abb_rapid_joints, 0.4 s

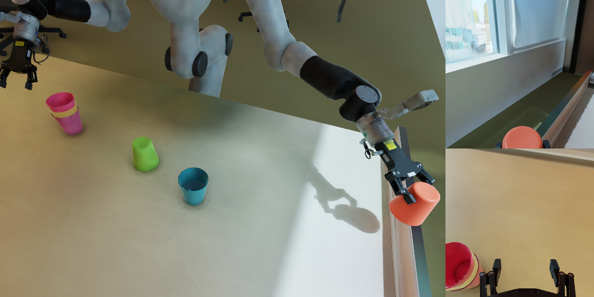R joints -7 24 21 -115 4 55 37, 464 -329 158, 78 22 -59, 27 -96 0, 69. L joints -11 32 -39 -60 -16 15 -9, 446 778 151, 74 62 -26, 64 -77 0, 60. Camera 919 454 619, -67 -19 -72, -33 94 5
T_ROB_R: MoveAbsJ [-7.4,23.6,21.5,-115.4,4.3,55.0,37.2], vmax, fine, tool0;
T_ROB_R: g_MoveTo 69.4;
T_ROB_L: MoveAbsJ [-11.3,32.4,-39.5,-59.9,-15.9,15.1,-8.7], vmax, fine, tool0;
T_ROB_L: g_MoveTo 60.2;

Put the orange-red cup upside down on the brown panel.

T_ROB_L: MoveAbsJ [-15.4,36.6,-38.1,-49.2,-15.5,10.3,-11.6], vmax, fine, tool0;
T_ROB_L: g_MoveTo 49.8;
